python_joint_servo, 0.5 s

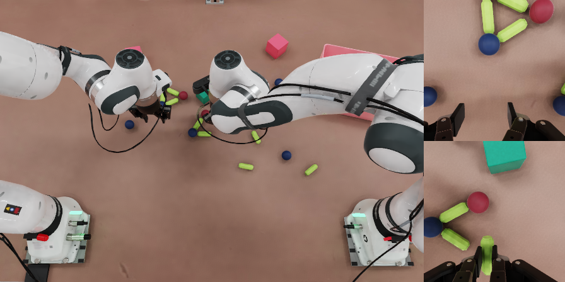R joints 60 30 -5 -112 10 143 16, 347 -10 62, -2 4 -100, 54 -84 -4, 17. L joints -13 10 -28 -144 9 152 -45, 345 222 72, -1 0 -100, -6 -100 0, 60. Camera -107 9 1032, 36 1 -93, 1 -100 0
right.servo_j([1.056, 0.521, -0.094, -1.959, 0.166, 2.493, 0.288])
right.gripper.move(0.017)
left.servo_j([-0.231, 0.181, -0.486, -2.519, 0.156, 2.650, -0.780])
left.gripper.move(0.060)

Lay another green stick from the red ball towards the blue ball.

right.servo_j([1.091, 0.655, -0.113, -1.816, 0.140, 2.464, 0.371])
right.gripper.move(0.000)
left.servo_j([-0.189, 0.038, -0.433, -2.657, 0.015, 2.679, -1.054])
